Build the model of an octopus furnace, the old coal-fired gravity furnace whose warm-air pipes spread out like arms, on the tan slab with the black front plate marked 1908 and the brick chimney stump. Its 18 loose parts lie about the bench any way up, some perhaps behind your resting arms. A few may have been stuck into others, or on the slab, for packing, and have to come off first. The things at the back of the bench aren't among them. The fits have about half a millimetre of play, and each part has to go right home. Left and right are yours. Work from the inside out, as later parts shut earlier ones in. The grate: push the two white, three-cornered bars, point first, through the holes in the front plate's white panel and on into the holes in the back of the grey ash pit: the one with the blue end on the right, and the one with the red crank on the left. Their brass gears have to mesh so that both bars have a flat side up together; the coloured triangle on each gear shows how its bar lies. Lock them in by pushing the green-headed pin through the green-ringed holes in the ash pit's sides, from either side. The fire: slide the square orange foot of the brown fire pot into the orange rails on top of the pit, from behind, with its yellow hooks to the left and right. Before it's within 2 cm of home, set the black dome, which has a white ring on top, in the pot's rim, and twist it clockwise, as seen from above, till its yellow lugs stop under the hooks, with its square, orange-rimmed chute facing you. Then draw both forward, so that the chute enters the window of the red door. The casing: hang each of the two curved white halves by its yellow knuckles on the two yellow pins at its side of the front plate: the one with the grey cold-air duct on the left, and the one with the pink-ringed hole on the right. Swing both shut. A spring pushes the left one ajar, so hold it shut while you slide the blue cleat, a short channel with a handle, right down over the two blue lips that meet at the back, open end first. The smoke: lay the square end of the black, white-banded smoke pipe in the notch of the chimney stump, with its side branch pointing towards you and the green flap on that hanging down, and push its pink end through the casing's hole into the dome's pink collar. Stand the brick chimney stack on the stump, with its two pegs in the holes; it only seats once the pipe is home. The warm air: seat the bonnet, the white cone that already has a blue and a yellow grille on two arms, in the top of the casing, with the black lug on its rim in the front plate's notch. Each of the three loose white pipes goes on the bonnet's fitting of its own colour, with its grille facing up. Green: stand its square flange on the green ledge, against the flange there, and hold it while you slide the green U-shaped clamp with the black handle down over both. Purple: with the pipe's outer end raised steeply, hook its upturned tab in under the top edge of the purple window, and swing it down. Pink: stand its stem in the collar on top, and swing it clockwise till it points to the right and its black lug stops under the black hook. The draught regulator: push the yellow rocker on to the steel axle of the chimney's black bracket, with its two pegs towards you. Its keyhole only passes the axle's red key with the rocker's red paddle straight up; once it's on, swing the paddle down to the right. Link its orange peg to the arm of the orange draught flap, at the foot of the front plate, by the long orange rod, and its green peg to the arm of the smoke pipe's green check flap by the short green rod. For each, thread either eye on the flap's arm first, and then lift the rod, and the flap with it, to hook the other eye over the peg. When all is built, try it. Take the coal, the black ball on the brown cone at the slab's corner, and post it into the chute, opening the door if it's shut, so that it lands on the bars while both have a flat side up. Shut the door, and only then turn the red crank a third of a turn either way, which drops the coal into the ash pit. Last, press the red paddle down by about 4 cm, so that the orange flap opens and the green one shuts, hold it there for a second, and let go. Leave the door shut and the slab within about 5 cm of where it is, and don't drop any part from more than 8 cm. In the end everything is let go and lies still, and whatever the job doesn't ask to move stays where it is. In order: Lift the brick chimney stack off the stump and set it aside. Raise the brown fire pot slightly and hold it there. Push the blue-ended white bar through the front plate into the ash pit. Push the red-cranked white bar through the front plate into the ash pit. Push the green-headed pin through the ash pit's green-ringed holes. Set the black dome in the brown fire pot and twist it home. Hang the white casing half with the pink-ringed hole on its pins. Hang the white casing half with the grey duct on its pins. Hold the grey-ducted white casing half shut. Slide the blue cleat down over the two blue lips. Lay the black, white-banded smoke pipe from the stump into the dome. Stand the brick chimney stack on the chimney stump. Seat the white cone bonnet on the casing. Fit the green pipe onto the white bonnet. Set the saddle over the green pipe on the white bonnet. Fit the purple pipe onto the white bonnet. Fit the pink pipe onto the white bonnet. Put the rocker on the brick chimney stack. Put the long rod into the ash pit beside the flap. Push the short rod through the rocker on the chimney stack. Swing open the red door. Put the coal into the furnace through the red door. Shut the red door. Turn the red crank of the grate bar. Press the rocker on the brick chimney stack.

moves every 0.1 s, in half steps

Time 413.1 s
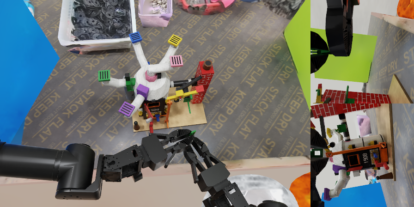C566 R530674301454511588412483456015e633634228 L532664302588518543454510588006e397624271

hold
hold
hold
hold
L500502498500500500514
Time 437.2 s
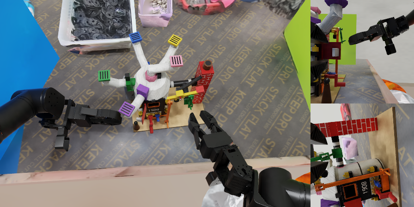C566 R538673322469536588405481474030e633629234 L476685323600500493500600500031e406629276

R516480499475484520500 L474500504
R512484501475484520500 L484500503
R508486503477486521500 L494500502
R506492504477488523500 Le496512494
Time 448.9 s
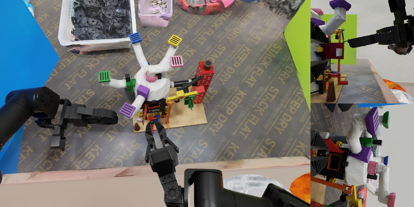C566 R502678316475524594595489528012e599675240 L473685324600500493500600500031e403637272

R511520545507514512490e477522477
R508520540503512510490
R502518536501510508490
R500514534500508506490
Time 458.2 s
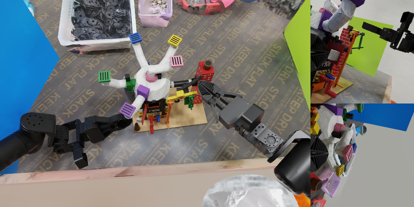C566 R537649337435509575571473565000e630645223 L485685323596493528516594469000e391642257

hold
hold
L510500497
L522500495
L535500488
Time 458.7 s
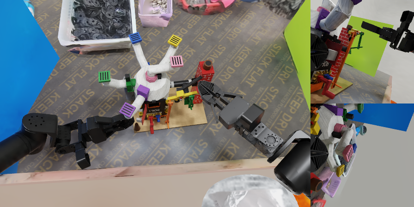C566 R537649336435509575571473565000e630646223 L488685323596493528516594469000e391642257

L545500481
L549500479
L549498483
L552500491
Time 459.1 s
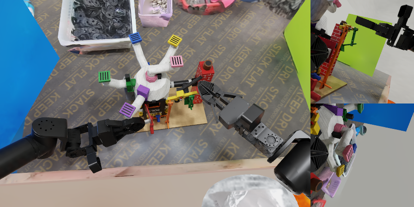C566 R537649336435509575571473565000e630646223 L497685320596493528516594469000e392643258

L552500499
L551500509
L547498515
L544498525
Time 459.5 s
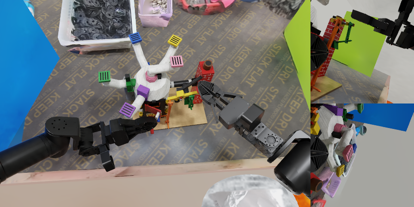C566 R537649336435509575571473565000e630646223 L507685322596493527516594468000e396645261

L538498530
L521498523e519496523
L505498518e511492515
L497502518
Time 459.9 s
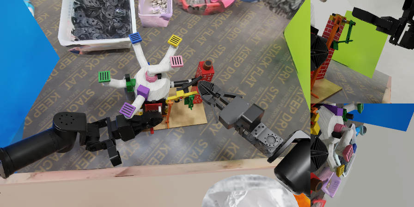C566 R537649336435509575571473565000e630646223 L511685325596493527516594469000e400645265

L497500512
L498500506
L500500494
L501500484
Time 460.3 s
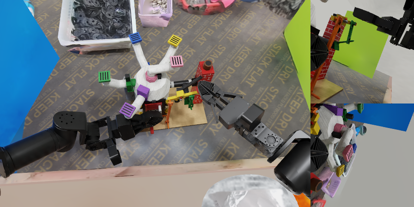C566 R537649336435509575571473565000e630646223 L511684325596493528516594469000e400645265

L501500482
L501502484
L501502486
L501502484
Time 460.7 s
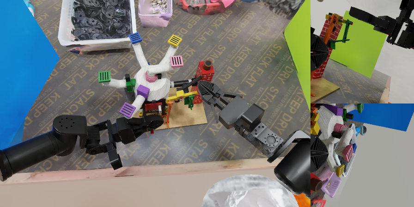C566 R537649337435509575571473565000e630646223 L512684322596493528516594469000e398645264

L501502484
L501502484
L501502486
L499502492
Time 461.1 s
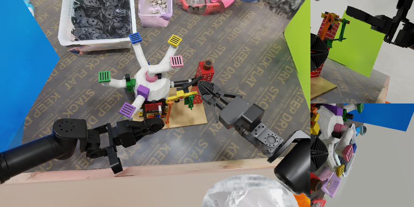C566 R537649337435509575571473565000e630646223 L512684319596493528516594469000e397645263

L498502496
hold
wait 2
L496506500503498510500
L496508500503498518500
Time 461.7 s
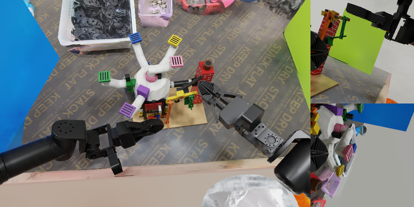C566 R537649337435509575571473565000e630646223 L512686319596495528514594469000e396645262

L496506498506498526518
L496508498508498534518
L494506496508498536516
L494504496508496534507
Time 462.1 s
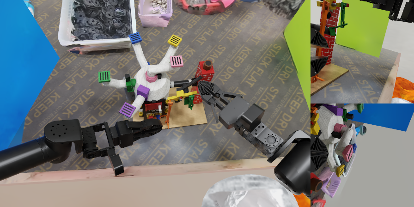C566 R537649337435509575571473565000e630646223 L510689319593519531489596474016e391638259

L494506494508496534500
L496508494508498534500
L496506496508498536500
L496506496508498536500
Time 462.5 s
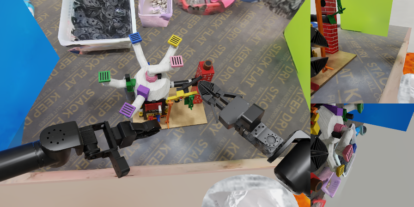C566 R537649337435509575571473565000e630646223 L508692318584541535465591478018e388634258

L496506494510498533500
L496508496510498533500
L496508496508496534500e509474519
L498506496508498534500e514474527
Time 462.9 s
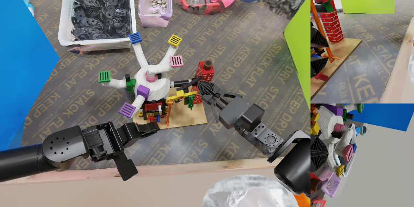C566 R537649337435509575571473565000e630646223 L506695318570559540443580482018e389630260

L498508492508500536500
L498508496508498536500
L500506494508498536500
L498508494508498534500
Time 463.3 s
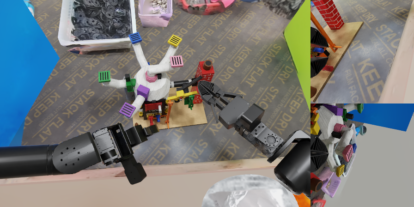C566 R537649337435509575571473565000e630646223 L505697317552573545424563484018e394627267

L498508496508498534500
L498510496508498536500
L500508496508498536500
L498510496508498536500
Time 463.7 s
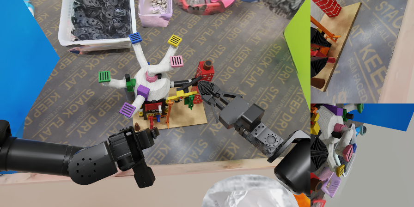C566 R537649337435509575571473565000e630646223 L503700316530581550411542485018e404625275

L496510496508498536500
L494512498508498536500e571472544
L496512500508498536500e577472543
L494510502508498536500
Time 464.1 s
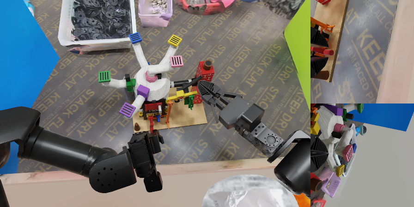C566 R537649337435509575571473565000e630646223 L501702315507584554403519484018e417622283

L498504502505498520500
L500500504502500506500
L498498504
hold
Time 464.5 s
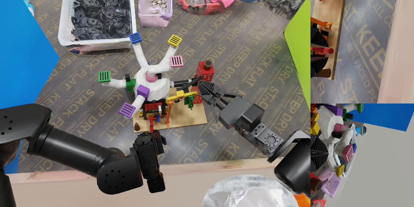C566 R537649337435509575571473565000e630646223 L501703316502583556402513484018e421621285

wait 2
L502506506
L505512510500500498500
L505518510
L501520508
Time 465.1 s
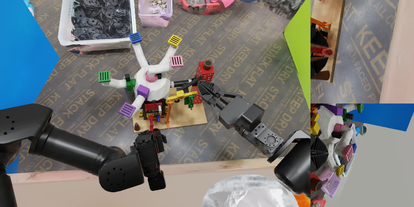C566 R537649337435509575571473565000e630646223 L502705318503583556402514484018e422622285

L501518510
L502514508500500498500
L502514508
L501516508
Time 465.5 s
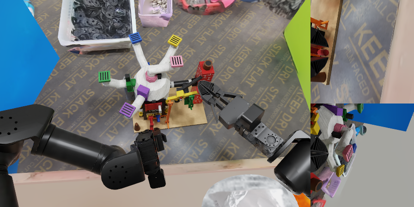C566 R537649337435509575571473565000e630646223 L502708319504583556402515484018e422623285

L501518510
L500514506
L500508502
hold
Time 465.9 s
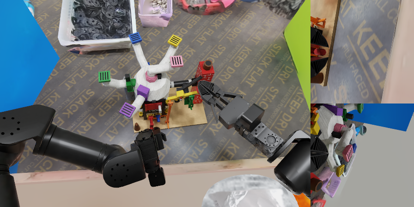C566 R537649337435509575571473565000e630646223 L502710321504583556402515484018e422625285

L506500502501498484500
L512498501504494468500
L510498499504490464500
L514498495504492464500
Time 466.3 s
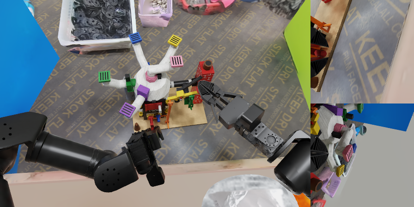C566 R537649337435509575571473565000e630646223 L504709321518579559408535481018e416629281

L514496497504492462500
L516492497503494460500
L518488497505494460500
L520484497505494460500e472532472
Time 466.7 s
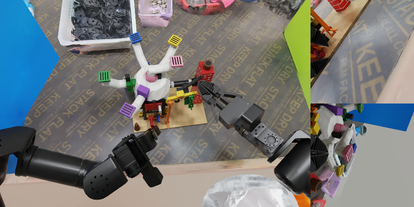C566 R537649337435509575571473565000e630646223 L505709322533571562422558476020e407637275

L522482497505494460500e476530471
L522478497507494459500
L522474499507494459500
L524470498507496457500
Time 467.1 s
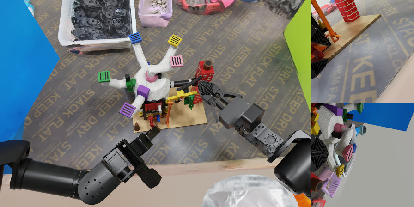C566 R537649337435509575571473565000e630646223 L506709322546559567441576474023e402644268

L522466499507496457506
L522462499509494457500
L500500500500500500500
L500500500500500500500
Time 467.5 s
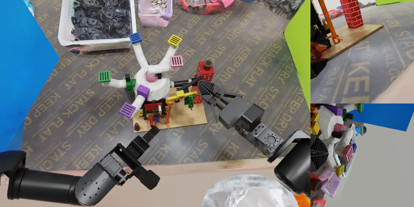C566 R537649337435509575571473565000e630646223 L506709321551552568453584472021e400649263

L504490504503500492500
L502490504504498494500
L504490504502500498514
L504490504
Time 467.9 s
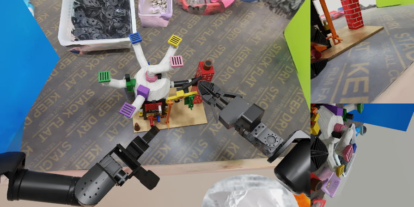C566 R537649337435509575571473565000e630646223 L506709321552550569455585473026e399649263

L504490504502500498496
L502494500500500500492
L500496500500500500492
L502494502
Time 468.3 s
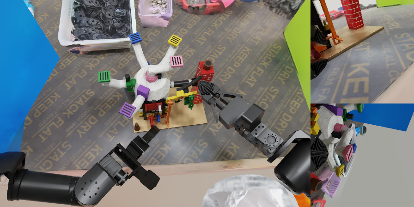C566 R537649337435509575571473565000e630646223 L506709321552551569455585472023e399649263

L504492502
L504494502
L504494502
L498488494
L491484487
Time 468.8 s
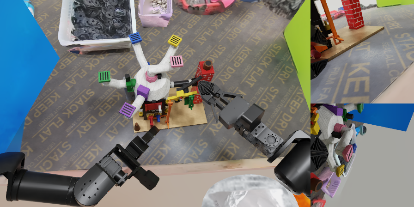C566 R537649337435509575571473565000e630646223 L505709320552551569455585472023e399649262

L493484486
L497484490
L499484490
L497482488
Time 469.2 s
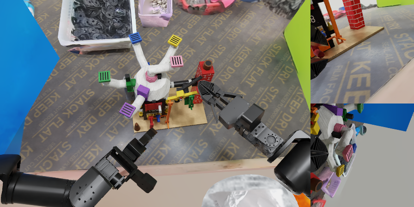C566 R537649337435509575571473565000e630646223 L503707318551551569455584471023e397648261

L497482488
L497482488
L491496489
L485514491
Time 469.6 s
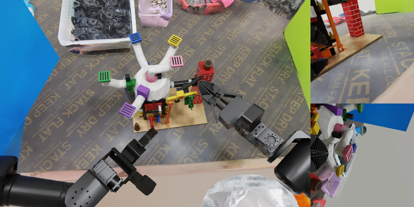C566 R537649337435509575571473565000e630646223 L504702317554547570456586475022e395647260

L490518495
L490518497
L490518497
L492514497
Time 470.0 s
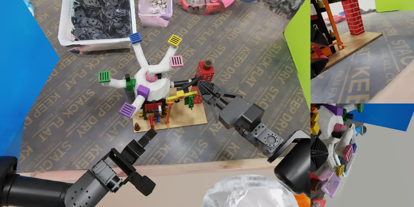C566 R537649337435509575571473565000e630646223 L503703317553549570456586474022e395647260

L494510498
L496506498
L498504498
hold
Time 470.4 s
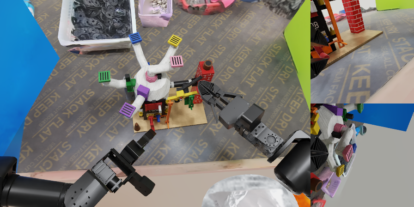C566 R537649337435509575571473565000e630646223 L502704316552549569455585473022e395647259

hold
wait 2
L498500500504504498500
L498502500510510497500
L490506503514514497500
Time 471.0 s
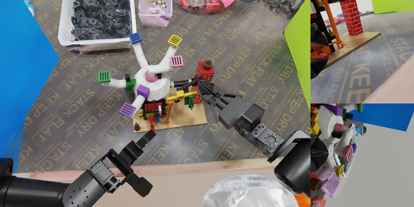C566 R537649337435509575571473565000e630646223 L503704316557545569456587479022e393646258

L490506505516518497500
L491508513516518497500
L497510516516516497500
L503510518510508499500
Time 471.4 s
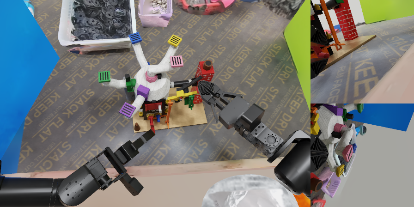C566 R537649337435509575571473565000e630646223 L502706317566537566457590493022e390644256

L509510515
L517504513
L513502515
L507498510502500500478
